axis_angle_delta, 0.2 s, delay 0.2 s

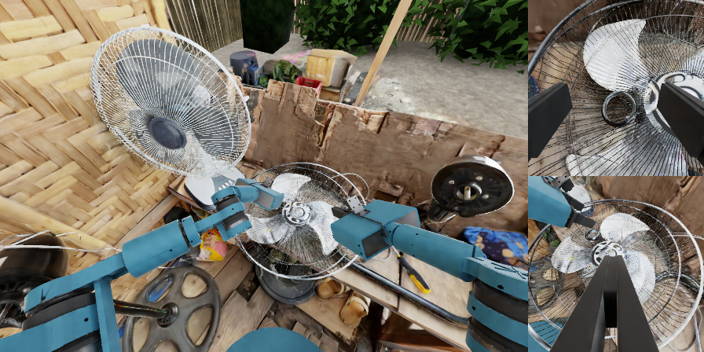R 529 -129 286, 63 40 -67, 54 -84 0, 0. L 664 64 168, 60 -29 -75, -44 -90 -1, 72. Camera 270 4 727, 64 14 -76, 13 -99 -7

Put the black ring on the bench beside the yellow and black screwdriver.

right gripper: 4.0
left position: 0.0 -0.4 -0.6; rotation: -0.25 -0.25 -0.94 0.7
